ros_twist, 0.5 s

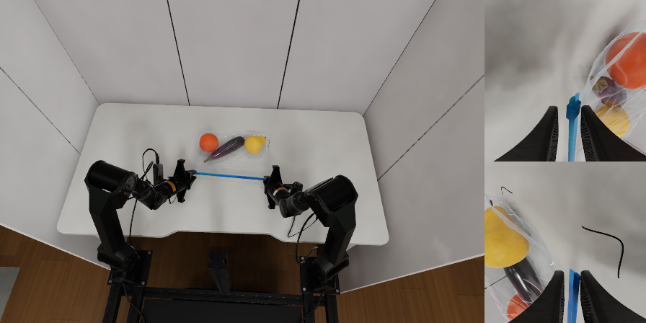R 323 -140 51, 72 27 -64, -68 3 -74, 12. L 333 146 49, 68 -42 -60, 65 -3 76, 17. Camera -154 -39 1059, 48 0 -88, 3 -100 2

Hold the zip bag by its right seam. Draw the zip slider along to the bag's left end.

right_twist: {linear: {x: 0.000, y: 0.003, z: 0.006}, angular: {x: 0.01, y: -0.03, z: 0.02}}
right_gripper: {position: 0.041}
left_twist: {linear: {x: -0.001, y: 0.011, z: 0.003}, angular: {x: -0.01, y: 0.00, z: -0.02}}
left_gripper: {position: 0.050}
